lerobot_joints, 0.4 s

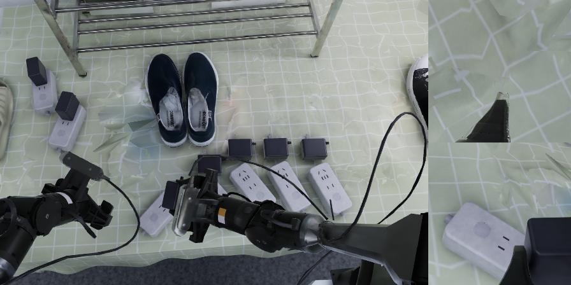R joints 63 89 -37 20 -13 -41, 194 53 110, 44 68 -58, 89 -28 35, 56. L joints -12 60 -29 -9 42 22, 203 234 93, 32 -15 -94, -51 -86 -3, 74. Camera -3 -6 854, 39 -2 -92, -7 -100 0
{"right_j1.pos": 63.3, "right_j2.pos": 88.8, "right_j3.pos": -37.3, "right_j4.pos": 19.6, "right_j5.pos": -13.0, "right_j6.pos": -40.7, "right_grip.pos": 56, "left_j1.pos": -11.7, "left_j2.pos": 59.7, "left_j3.pos": -29.4, "left_j4.pos": -8.6, "left_j5.pos": 41.9, "left_j6.pos": 21.9, "left_grip.pos": 73}

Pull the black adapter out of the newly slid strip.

{"right_j1.pos": 59.9, "right_j2.pos": 89.8, "right_j3.pos": -43.9, "right_j4.pos": 16.2, "right_j5.pos": -0.6, "right_j6.pos": -52.0, "right_grip.pos": 50, "left_j1.pos": 2.9, "left_j2.pos": 69.0, "left_j3.pos": -37.5, "left_j4.pos": -14.2, "left_j5.pos": 40.1, "left_j6.pos": 36.7, "left_grip.pos": 74}
